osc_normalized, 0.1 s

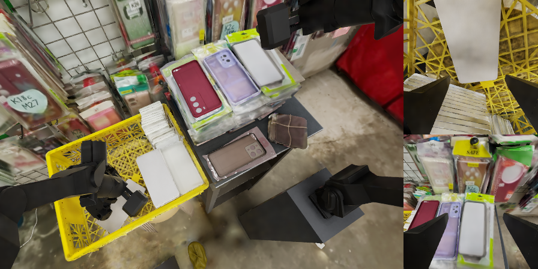R 352 -291 486, 77 0 -63, 0 -100 1, 86. L 306 168 105, 7 -18 -98, 91 42 -1, 86. Camera 80 31 752, 40 -21 -89, -47 -88 0

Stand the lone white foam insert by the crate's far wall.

[0.000, 0.000, 0.000, 0.000, 0.000, 0.000, -0.99, 0.000, 0.002, -0.010, 0.000, 0.000, 0.000, -1.00]
